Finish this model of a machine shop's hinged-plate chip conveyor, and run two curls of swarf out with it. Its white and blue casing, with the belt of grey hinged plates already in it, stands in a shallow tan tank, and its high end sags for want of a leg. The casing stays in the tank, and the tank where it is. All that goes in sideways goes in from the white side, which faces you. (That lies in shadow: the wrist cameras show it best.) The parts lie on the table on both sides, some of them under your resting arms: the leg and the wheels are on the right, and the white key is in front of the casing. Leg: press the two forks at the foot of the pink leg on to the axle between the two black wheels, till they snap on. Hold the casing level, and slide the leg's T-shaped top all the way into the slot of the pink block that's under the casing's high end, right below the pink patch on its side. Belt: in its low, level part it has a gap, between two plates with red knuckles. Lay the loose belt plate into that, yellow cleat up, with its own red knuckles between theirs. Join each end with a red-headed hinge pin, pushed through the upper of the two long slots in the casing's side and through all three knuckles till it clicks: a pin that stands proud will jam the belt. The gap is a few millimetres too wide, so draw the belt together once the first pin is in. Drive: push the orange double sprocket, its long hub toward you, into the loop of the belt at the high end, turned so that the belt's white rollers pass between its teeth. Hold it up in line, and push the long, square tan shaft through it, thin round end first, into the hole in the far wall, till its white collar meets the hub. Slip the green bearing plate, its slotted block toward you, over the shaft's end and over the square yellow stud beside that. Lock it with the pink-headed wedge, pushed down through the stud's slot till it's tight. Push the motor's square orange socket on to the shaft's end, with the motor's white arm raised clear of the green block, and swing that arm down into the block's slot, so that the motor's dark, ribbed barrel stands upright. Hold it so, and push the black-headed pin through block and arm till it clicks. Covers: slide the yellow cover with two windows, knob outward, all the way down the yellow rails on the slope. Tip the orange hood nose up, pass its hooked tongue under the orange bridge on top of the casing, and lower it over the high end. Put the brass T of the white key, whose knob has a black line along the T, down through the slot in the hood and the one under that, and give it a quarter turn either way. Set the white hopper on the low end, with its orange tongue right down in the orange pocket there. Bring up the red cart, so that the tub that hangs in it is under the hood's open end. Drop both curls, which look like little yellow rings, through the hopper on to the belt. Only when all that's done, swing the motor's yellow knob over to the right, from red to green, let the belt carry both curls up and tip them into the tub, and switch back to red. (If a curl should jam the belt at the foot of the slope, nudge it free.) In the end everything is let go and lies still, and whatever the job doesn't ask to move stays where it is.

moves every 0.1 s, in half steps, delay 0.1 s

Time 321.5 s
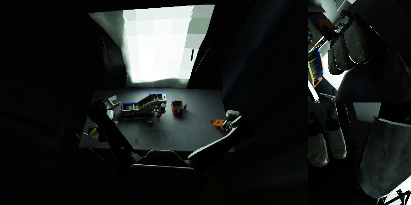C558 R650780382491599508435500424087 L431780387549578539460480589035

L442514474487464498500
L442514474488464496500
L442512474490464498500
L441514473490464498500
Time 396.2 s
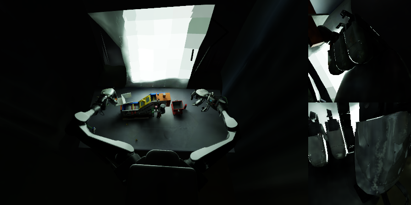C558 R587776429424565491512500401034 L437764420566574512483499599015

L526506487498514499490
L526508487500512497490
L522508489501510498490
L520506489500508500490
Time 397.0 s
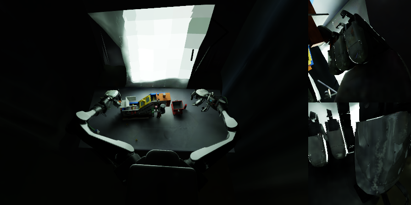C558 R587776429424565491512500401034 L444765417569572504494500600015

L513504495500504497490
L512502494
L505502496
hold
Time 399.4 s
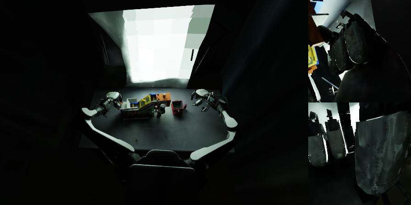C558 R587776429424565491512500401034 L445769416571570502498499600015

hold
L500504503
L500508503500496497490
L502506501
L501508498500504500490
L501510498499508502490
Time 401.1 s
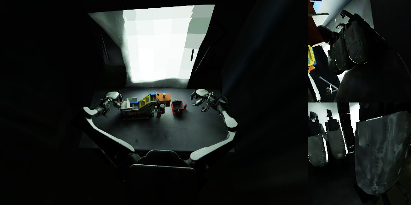C558 R587776429424565491512500401034 L445770417573568504497498600015

L501510496
L501510496
L501510496
L501510496
L501510496
L501510496
L501504496
L500498497499504502490
L500492497
L497488500
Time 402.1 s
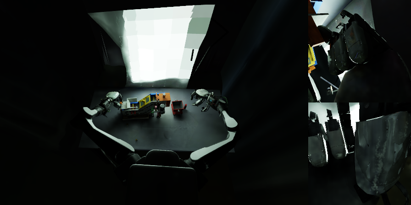C558 R587776429424565491512500401034 L445770416572570501499499600015

L498486503
L499490502
L499492502
L499492502
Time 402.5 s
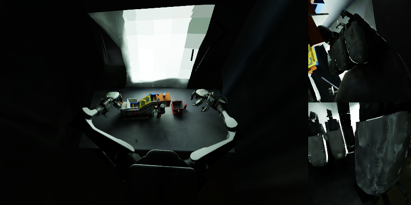C558 R587776429424565491512500401034 L445770416572570501499499600015

L499492502
L497492500
L499494502
L499496502
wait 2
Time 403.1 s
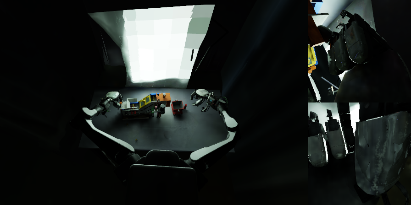C558 R587776429424565491512500401034 L445769416572570501499499600015

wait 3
L500504500
L500508500
L502512501
L499512502
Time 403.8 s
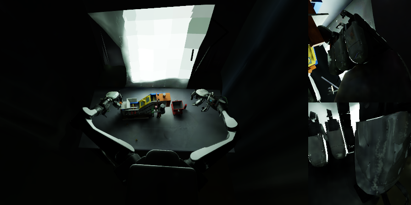C558 R587776429424565491512500401035 L445769417572569502499499600015

L500510500
L500506500
hold
hold
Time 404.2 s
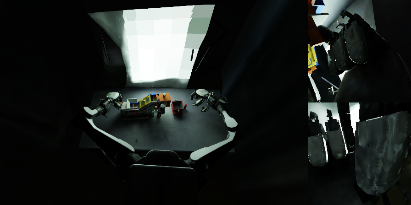C558 R587776429424565491512500401035 L445771416572569501499499600015

hold
L499508502
L499516502
L499512502
L499510502
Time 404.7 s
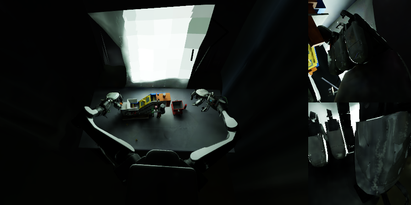C558 R587776429424565491512500401035 L445773416572569501499499600015

L500512500
L500512500
L497512500
L498512499
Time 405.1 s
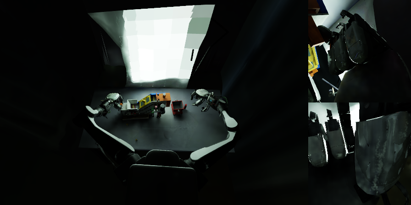C558 R587776429424565491512500401035 L445774416572569501499499600015

L499512502503500500490
L499510502
L499508502
L499506502
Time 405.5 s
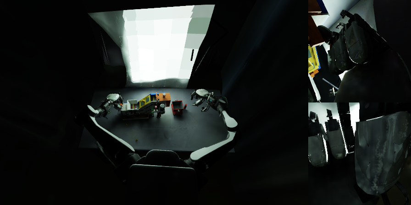C558 R587776429424565491512500401035 L445776416573569502499498600015

L500504500
L500504500
L500506500
L500504500
L500504500
L500504500
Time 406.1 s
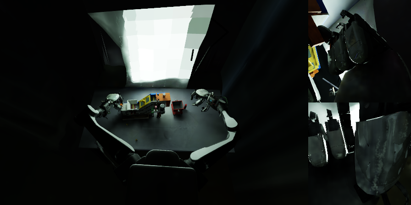C558 R587776429424565491512500401035 L445776416573568502499497600015

L500504500
L500504500
L500504500
L500504500
L500504500
R477520501 L500502500499500502526
R456542501 L499500502499500502526
R455544495 L500500500499500502517
R464532489494494501500 L501498498498500499512
R482514495 L500496497500500500508
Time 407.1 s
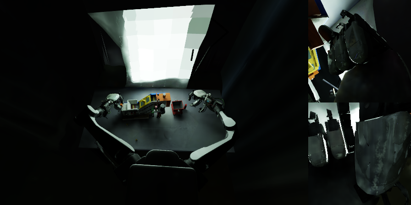C558 R581781429424565491512501401035 L445776417572569502499498600029

R496504499 L487468498500500500506
L478442497498500499505
L474448502
L491452481507508507500
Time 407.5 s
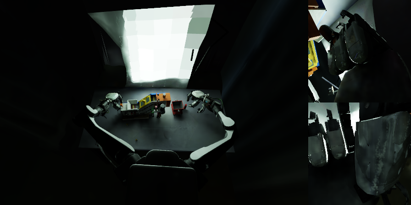C558 R581782429424565491512500401035 L442769417572569502499498600031

L511452456509516511500
L517466461505512506500
L525486454506514509500
L530500443509518516500
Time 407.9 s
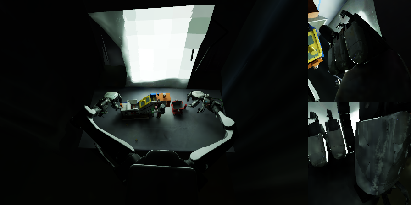C558 R581782429424565491512500401035 L443763411567574501508492599031

L541506434505518513500
L540510433505518513500
L535514429505520518500
L526510445502516514500
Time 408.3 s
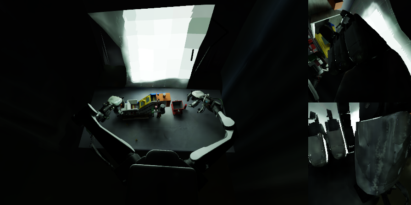C558 R581782429424565491512500401035 L450766398555583496524490597031

L524512441504518515500
L521514434508522523500
L519510448502514514500
L522510444504514512500
